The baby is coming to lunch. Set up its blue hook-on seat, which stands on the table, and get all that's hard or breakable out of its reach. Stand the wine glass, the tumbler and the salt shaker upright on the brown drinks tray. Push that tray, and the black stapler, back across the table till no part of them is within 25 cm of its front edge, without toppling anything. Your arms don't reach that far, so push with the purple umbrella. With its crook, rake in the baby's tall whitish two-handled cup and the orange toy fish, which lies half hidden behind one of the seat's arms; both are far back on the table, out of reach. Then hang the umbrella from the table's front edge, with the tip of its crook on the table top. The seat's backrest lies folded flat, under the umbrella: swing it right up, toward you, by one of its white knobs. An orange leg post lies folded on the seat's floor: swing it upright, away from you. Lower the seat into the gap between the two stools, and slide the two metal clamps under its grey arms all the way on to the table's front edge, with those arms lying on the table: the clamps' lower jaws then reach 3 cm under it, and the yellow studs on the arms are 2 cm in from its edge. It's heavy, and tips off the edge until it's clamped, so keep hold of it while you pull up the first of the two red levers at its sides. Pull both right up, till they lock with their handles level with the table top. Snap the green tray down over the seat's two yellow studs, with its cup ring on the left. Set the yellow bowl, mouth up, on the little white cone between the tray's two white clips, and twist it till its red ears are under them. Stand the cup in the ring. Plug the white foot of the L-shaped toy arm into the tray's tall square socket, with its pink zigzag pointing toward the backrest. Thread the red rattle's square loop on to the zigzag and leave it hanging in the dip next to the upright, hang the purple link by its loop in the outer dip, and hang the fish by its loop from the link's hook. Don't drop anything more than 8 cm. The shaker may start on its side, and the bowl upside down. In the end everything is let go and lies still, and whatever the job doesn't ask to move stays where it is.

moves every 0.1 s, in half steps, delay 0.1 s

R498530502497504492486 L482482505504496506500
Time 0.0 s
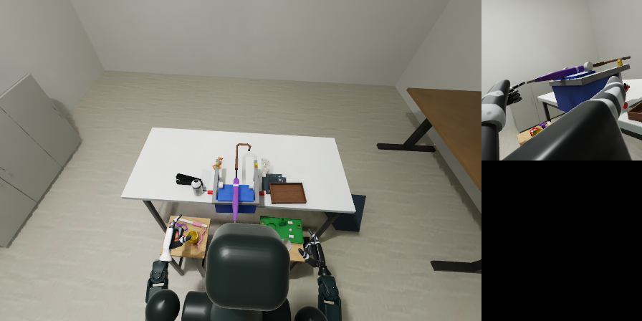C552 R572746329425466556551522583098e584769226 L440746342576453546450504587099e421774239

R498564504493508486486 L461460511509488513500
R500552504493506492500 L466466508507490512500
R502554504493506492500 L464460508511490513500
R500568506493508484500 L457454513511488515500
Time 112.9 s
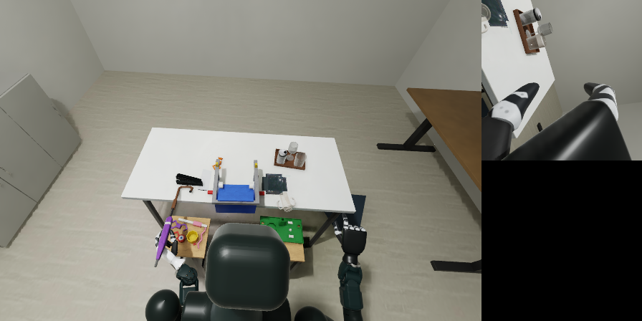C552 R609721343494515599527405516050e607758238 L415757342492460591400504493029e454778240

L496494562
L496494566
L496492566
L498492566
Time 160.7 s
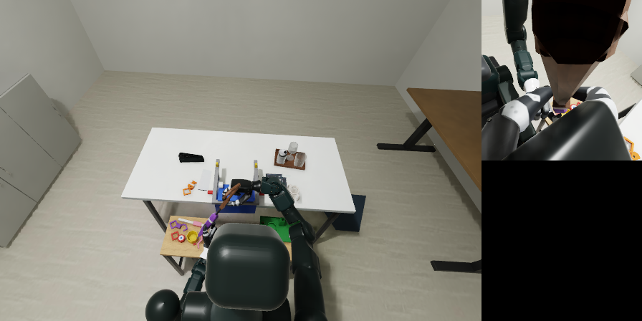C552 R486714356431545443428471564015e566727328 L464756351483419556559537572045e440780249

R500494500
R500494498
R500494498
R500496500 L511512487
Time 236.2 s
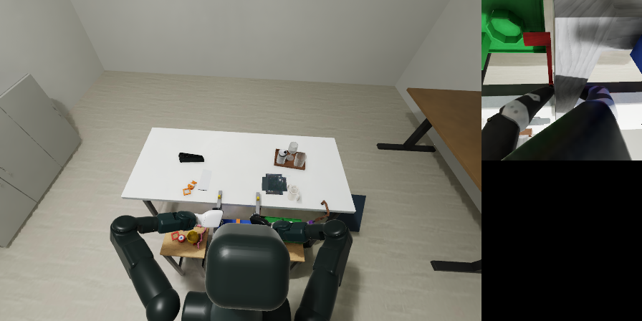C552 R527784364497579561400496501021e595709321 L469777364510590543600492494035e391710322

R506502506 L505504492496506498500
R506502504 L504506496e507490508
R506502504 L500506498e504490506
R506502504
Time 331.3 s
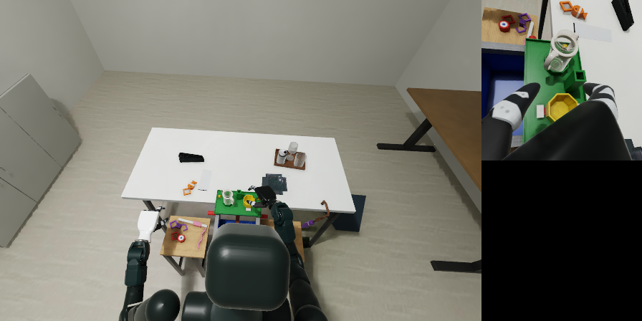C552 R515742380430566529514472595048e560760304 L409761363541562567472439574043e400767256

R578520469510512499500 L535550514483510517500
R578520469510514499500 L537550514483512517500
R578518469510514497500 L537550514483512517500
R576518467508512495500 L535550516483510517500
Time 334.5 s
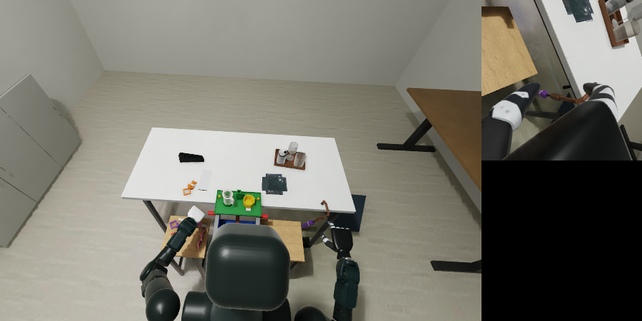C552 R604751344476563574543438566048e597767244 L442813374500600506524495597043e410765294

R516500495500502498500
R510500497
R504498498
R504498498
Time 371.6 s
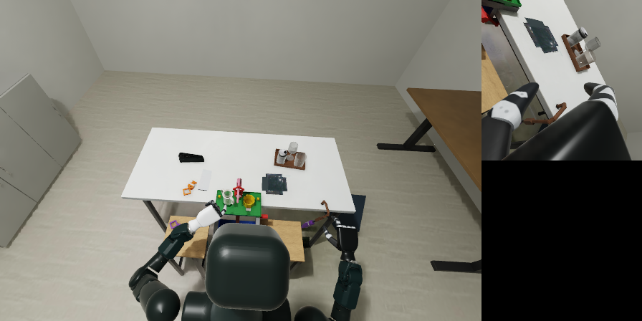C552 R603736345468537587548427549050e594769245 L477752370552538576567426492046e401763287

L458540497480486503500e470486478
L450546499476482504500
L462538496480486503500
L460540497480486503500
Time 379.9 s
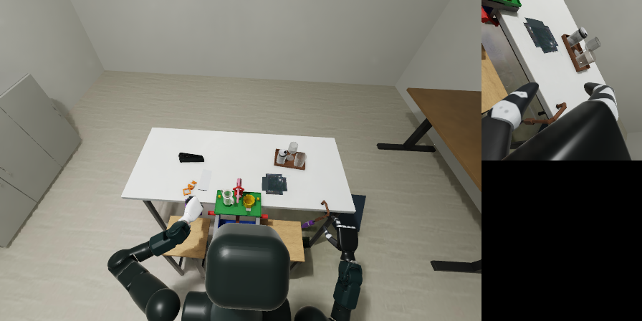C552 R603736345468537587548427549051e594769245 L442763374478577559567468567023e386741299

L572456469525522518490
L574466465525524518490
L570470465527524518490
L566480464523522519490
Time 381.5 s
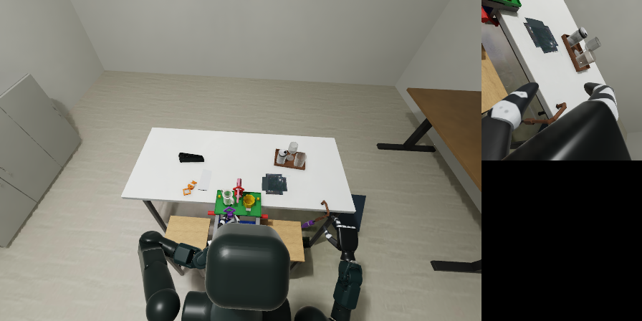C552 R603736345468537587548427549051e594769245 L491741356503505600600492497023e408741320

L543448513521514513490
L523470509512506507490
L508490503504502504490e507476516
Le503484508
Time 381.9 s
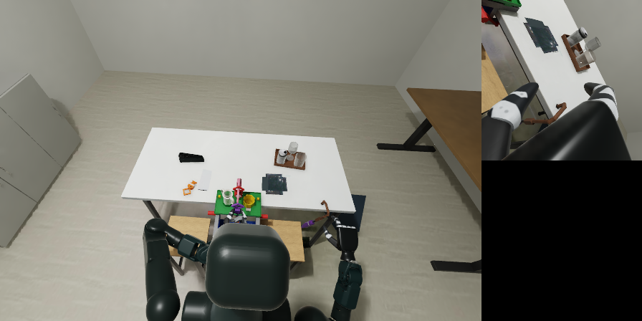C552 R603736345468537587548427549051e594769245 L498733358511494599599499489023e413731329

hold
hold
hold
hold
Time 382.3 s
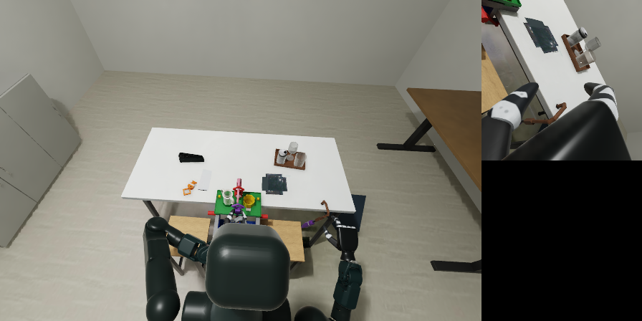C552 R603736345468537587548427549051e594769245 L499733357511494599599500489023e413730330

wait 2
L495498508500500496490
L489496517501498492490
L492500527e499470512
L498504528e505458520
L502500530
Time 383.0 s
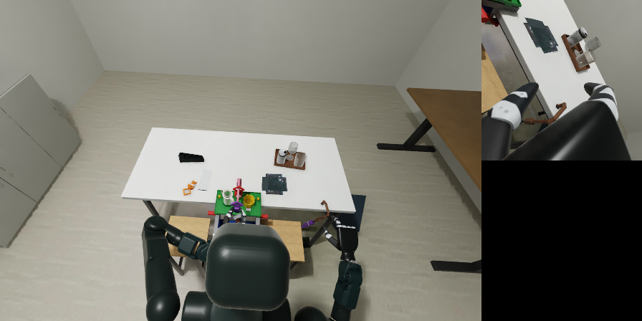C552 R603736345468537587548427549051e594769245 L498734361510494599599496490023e412728331

L502498532
L500504530
L498504528e503474510
L497502520e505474510
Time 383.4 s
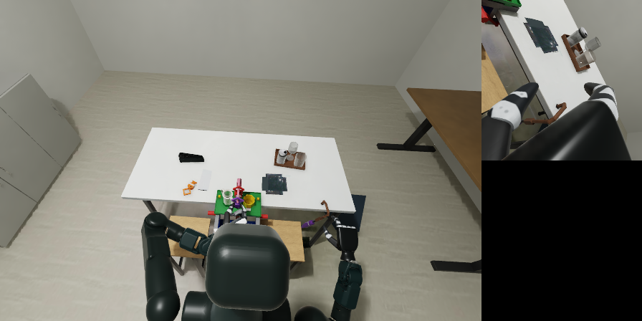C552 R603736345468537587548427549051e594769245 L498734366510494599599496489023e413723333

L501504514
L503510508
L502512506
L502514502
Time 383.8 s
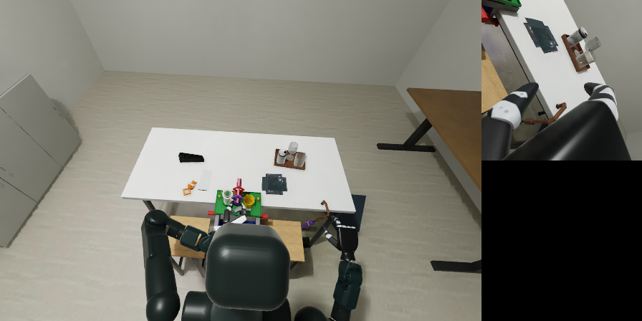C552 R603736345468537587548427549051e594769245 L497735370509493599600497491023e414721334

L504514498500502500490
L504518496e506498504
L502512496e506496504
L502506498
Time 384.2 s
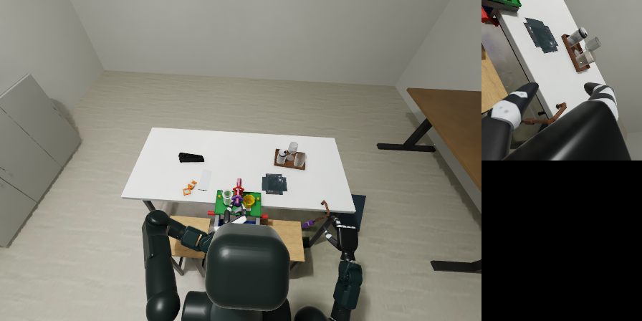C552 R603736345468537587548427549051e594769245 L498738369510494599599497490023e414722334

hold
hold
hold
hold
L502498498500502500523
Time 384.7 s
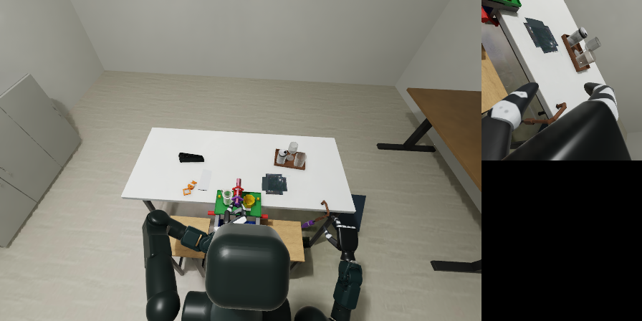C552 R603736345468537587548427549051e594769245 L498739370510494599599497490023e415721334

L502500498500502500523
L500500500500500500511
hold
hold
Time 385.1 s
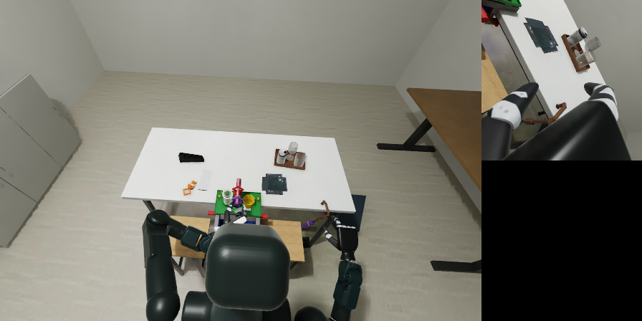C552 R603736345468537587548427549051e594769245 L498738369510493599599497490034e415721334

hold
hold
L497490482
L496480464
L498484468
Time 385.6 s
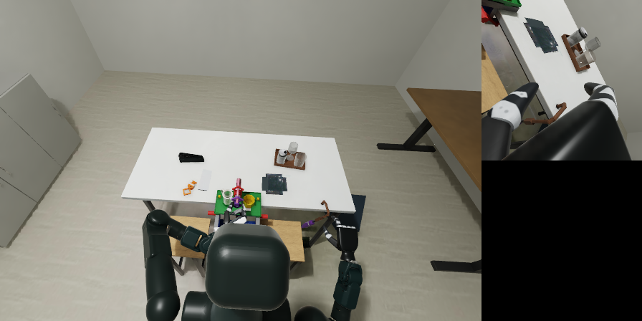C552 R603736345468537587548427549051e594769245 L498737368510493599599497490034e415721334

L498486472
L496486472
L498486470
L498490476
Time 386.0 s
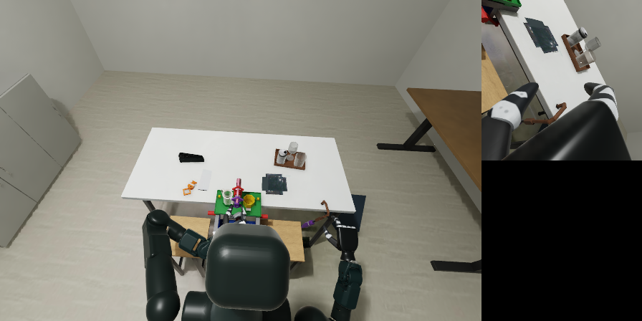C552 R603736345468537587548427549051e594769245 L497734362510493599599497490034e415721334

L499494484
L499496486
L499496486
L499496484
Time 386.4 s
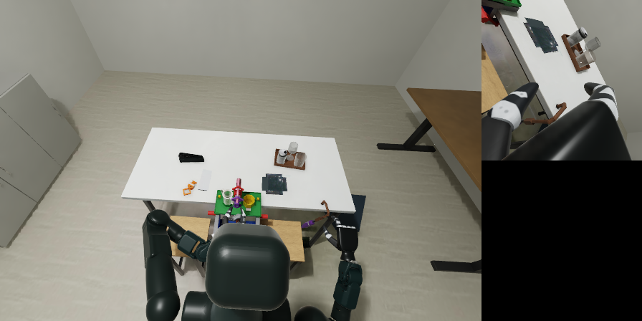C552 R603736345468537587548427549051e594769245 L496732359510493599599497490034e415721334

L499496484
L499496482
L499498488
L502500494
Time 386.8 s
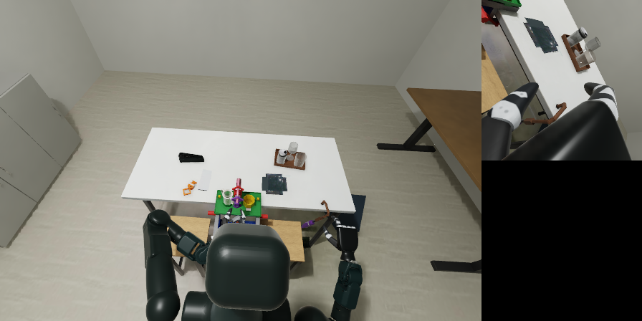C552 R603736345468537587548427549051e594769245 L496731357510492599599497490034e415722334

hold
hold
hold
L484504505493494490516
L469506512491490481516
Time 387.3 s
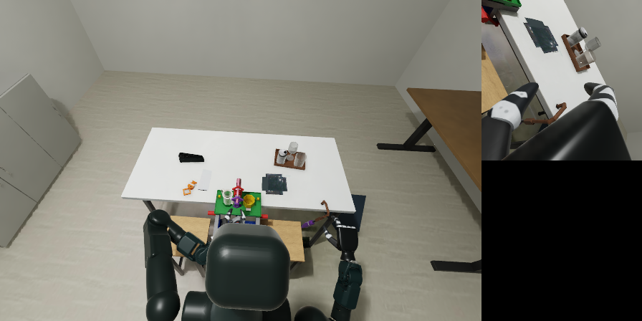C552 R603736345468537587548427549051e594769245 L496731356510493599599496490038e415722334

L455514517486486471509
L447518519486484467500
L447524519484482467500e456568447
L451526519482482469500e460574438
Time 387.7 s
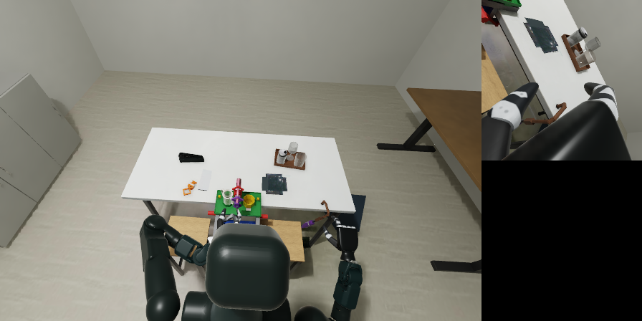C552 R603736345468537587548427549051e594769245 L489733359502501600597476498047e411728329

L449528517480482465500
L449526517482482465500
L455526519482482467500e482560443
L459526519482482467500e488568439
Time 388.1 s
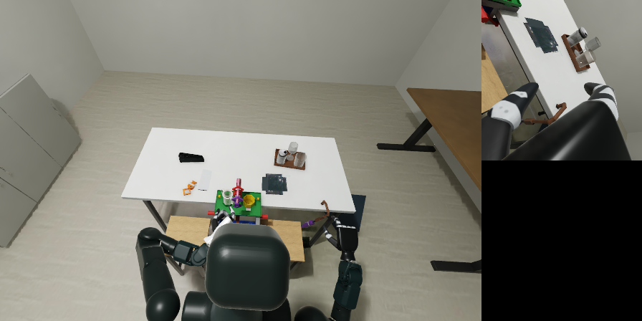C552 R603736345468537587548427549051e594769245 L481737362493514599589455512047e405739320

L457532517480482463500
L459532517482482463500
L461528519484482465500e503552448
L461528521482482467500e506556443
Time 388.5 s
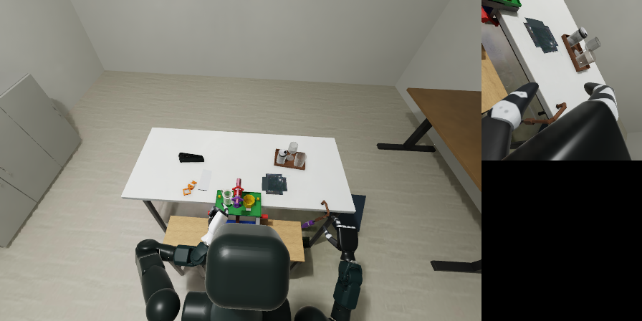C552 R603736345468537587548427549051e594769245 L473742365487528595573438528047e404749311

L459530521482482465500
L461528521482482465500
L463526522484482465500e519542457
L464524524484482465500e525548452
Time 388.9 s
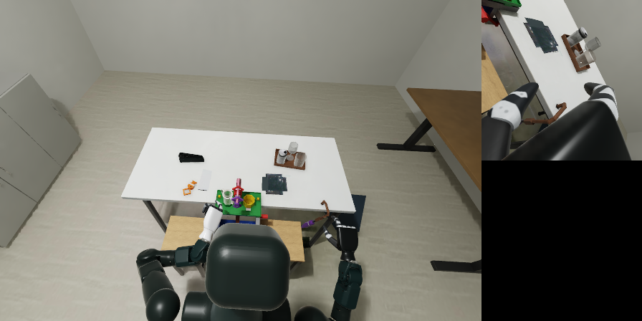C552 R603736345468537587548427549051e594769245 L467747369486543589554428543047e406756304

L461530523482482465500
L462528525484482465500
L464526528484482467500e532532472
L464526530484482467500e540536469
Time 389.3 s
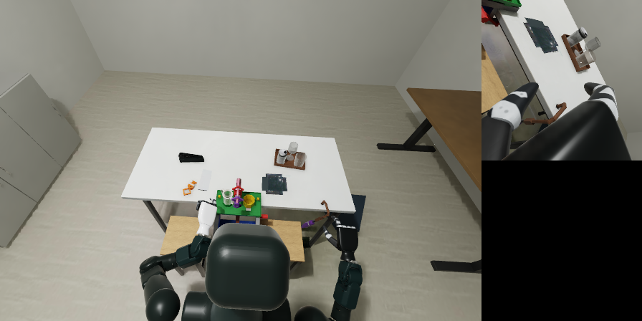C552 R603736345468537587548427549051e594769245 L461752374489556582530423557047e410762298

L464530528484480465500
L462530531484480465500
L464522534486482467500
L462518537486482465500
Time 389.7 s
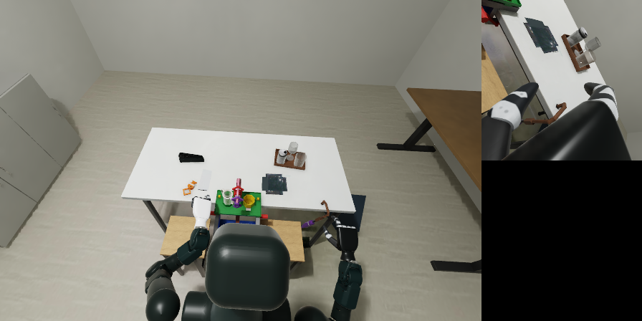C552 R603736345468537587548427549051e594769245 L455757380494568573505427568047e416767295

L462522537484480465500e546516499
L460524539484480465500e548514505
L463524541484482465500
L461524541484482467500
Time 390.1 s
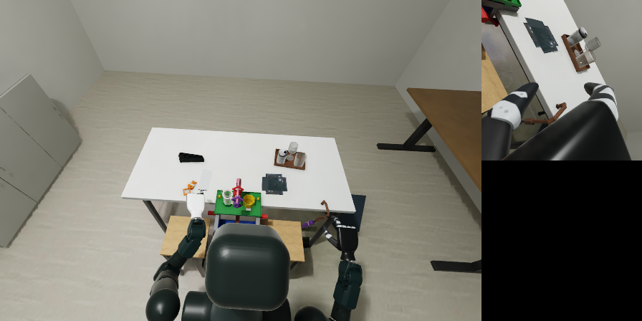C552 R603736345468537587548427549051e594769245 L449763386504577564480438576047e424770295

L461518545486482467500e544498525
L461518545486480467500e552498527
L463520545486480463500
L463518547484482465500
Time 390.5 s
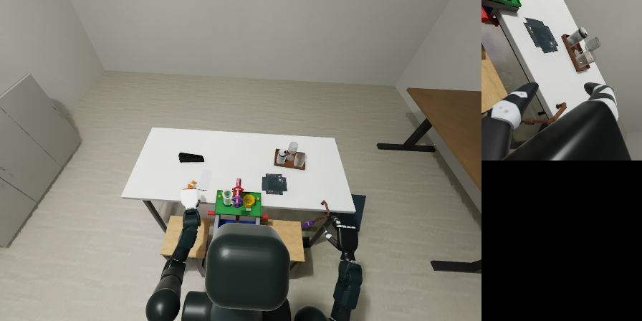C552 R603736345468537587548427549051e594769245 L442768394516582556458454579047e431769300

L455516549484482467500e533476546
L451514551486482467500e537472550
L455516551486482463500
L459514549486482467500
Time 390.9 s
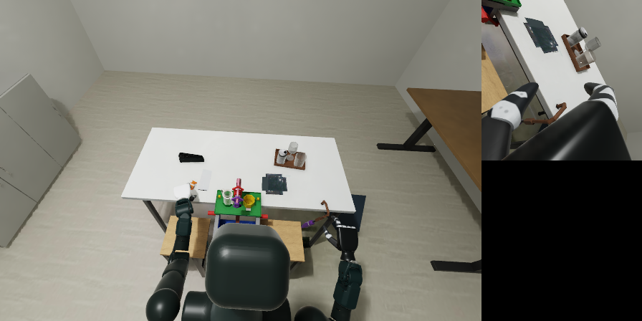C552 R603736345468537587548427549051e594769245 L434773402529582548441476577047e436765308

L470502534493488478500
L472498530495490484500e524472536
L474502528493490484500e528472536
L484504527493490480500
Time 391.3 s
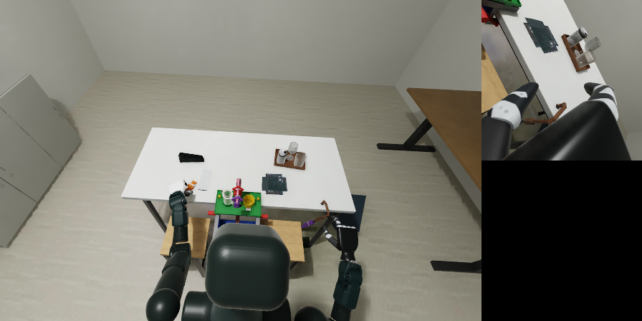C552 R603736345468537587548427549051e594769245 L428775409538581546432490573047e437760315

L487500523495494484500
L487500517497496490500
L481500513497494492500e519480521
L483500513497494492500e526478522
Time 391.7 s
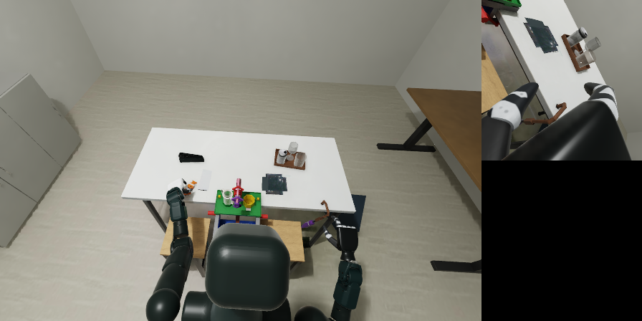C552 R603736345468537587548427549051e594769245 L426776412543579544429499571047e439755320

L495498516499496488500
L497500514497496490500
L491502513497496492500
L493500509
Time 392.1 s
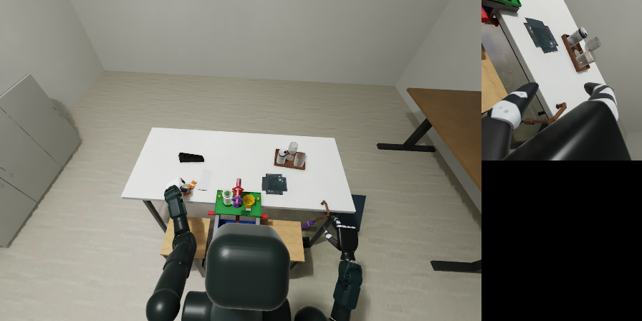C552 R603736345468537587548427549051e594769245 L425777414546577543428505569047e441752323

L492498505e509490507
L496498502e510494505
L500496502
hold
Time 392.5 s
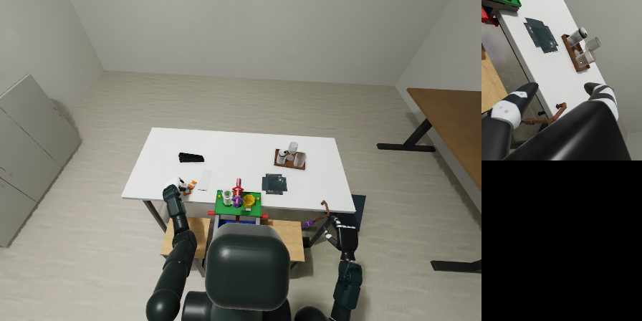C552 R603736345468537587548427549051e594769245 L423776415547577544427506568048e441750325

hold
hold
L509512507
L517524511
L523528511
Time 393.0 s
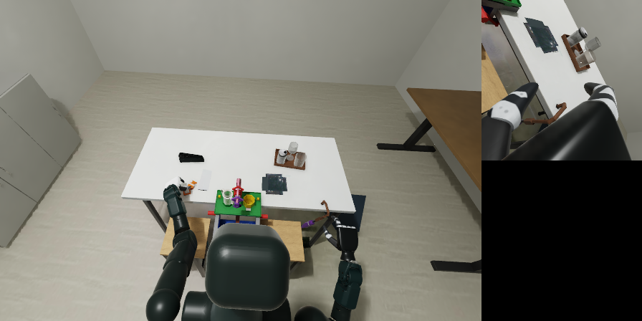C552 R603736345468537587548427549051e594769245 L424777416546576545427505568048e442750325

L516522507
L511516507498500500500
L508514505e519490509
L508514505e521490509
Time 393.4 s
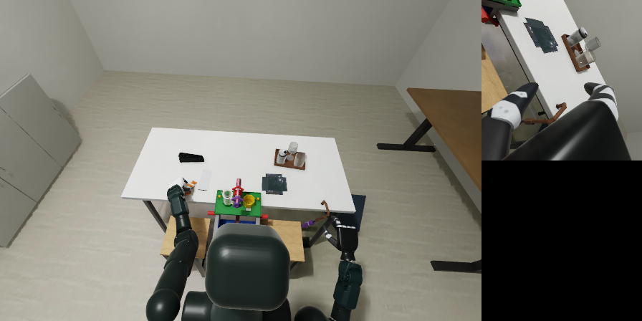C552 R603736345468537587548427549051e594769245 L426781418546577544427505568048e443750325

L514512507
L512514505
L508512505
L506508504
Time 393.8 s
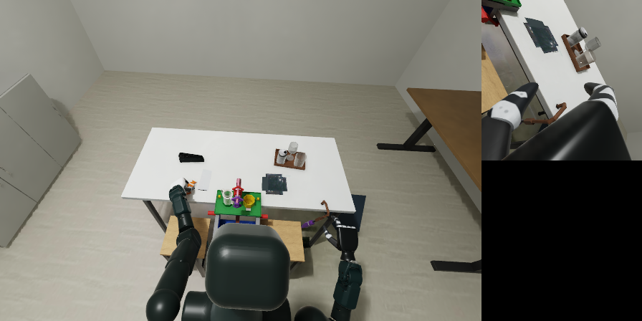C552 R603736345468537587548427549051e594769245 L428783419547577544427506568048e446749326

L504504502
hold
L498500500500500500469
L498502500500500500469
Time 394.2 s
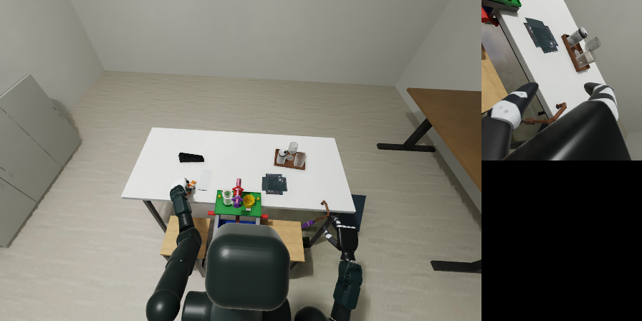C552 R603736345468537587548427549051e594769245 L429784419547577544427506568043e446748326

L498502500500500500488
L498502500500500500488e508496503
L498502500500500500488e508496503
hold
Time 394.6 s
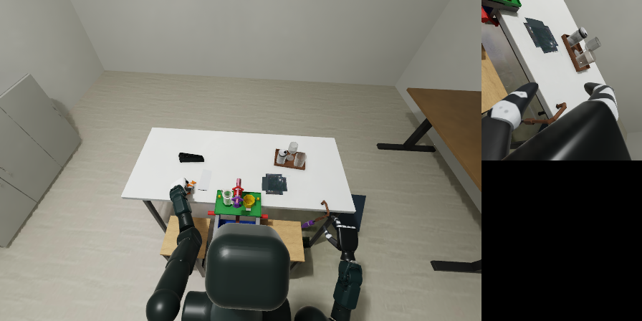C552 R603736345468537587548427549051e594769245 L428784419546577544427505568038e446748327

L504502500
L504502498
hold
hold
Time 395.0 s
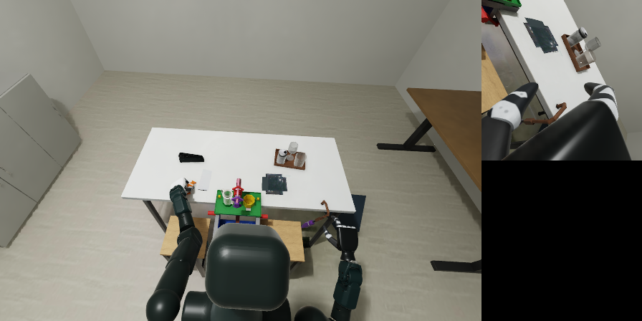C552 R603736345468537587548427549051e594769245 L428784419547577544427506568038e447748327

hold
hold
L498474500
L498450500
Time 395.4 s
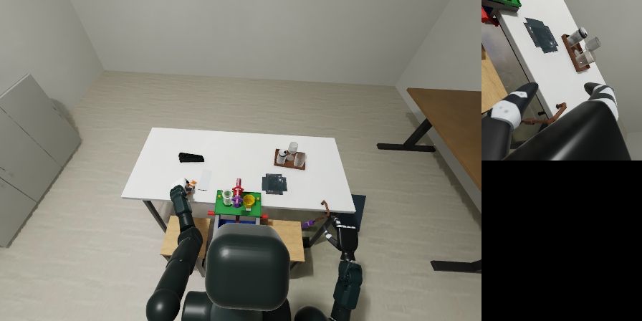C552 R603736345468537587548427549051e594769245 L429784419547577543427506568038e447747327

L489440511501502508490
L477440524501504514490
L464464538500506526490
L451484547498508536490
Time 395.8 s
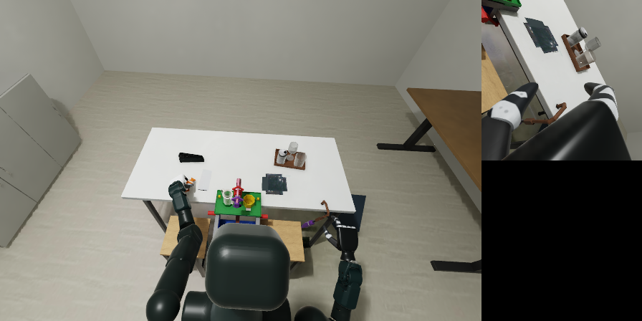C552 R603736345468537587548427549051e594769245 L427777421543580541428503569038e446744330

L457496545498510538490
L461494541498512536490
L466490536500512536490
L470486532502512538490
